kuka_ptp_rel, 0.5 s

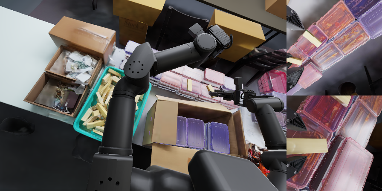R joints -63 -47 60 -67 -50 51 30, 626 -309 132, 41 36 -84, 55 -83 -9, 55. L joints -93 11 -78 -67 171 -15 79, 622 -43 370, 30 -23 -92, 71 -59 38, 80. Camera 100 232 916, 37 -5 -93, 28 -95 16

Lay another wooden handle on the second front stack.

R: PTP_REL {A1 -2.22, A2 -1.35, A3 -0.52, A4 -2.59, A5 -0.87, A6 3.57, A7 0.21}
R: GRIP(56.4)
L: GRIP(80.0)
